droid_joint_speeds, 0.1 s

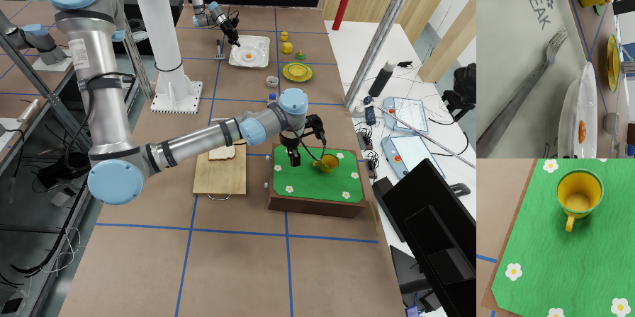R joints 76 -81 102 -81 136 17, 572 -584 259, 16 12 -98, 24 -97 -8, 87. L joints -10 -76 -78 -212 -62 -117, 330 474 65, 59 -63 -51, 35 -37 86, 5. Camera 400 -1124 1003, -2 57 -82, 100 5 0

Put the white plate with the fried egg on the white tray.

[0.00, 0.00, 0.00, 0.00, 0.00, 0.00, 0.00, 0.02, -0.06, 0.11, -0.03, 0.02, -0.01, 1.00]
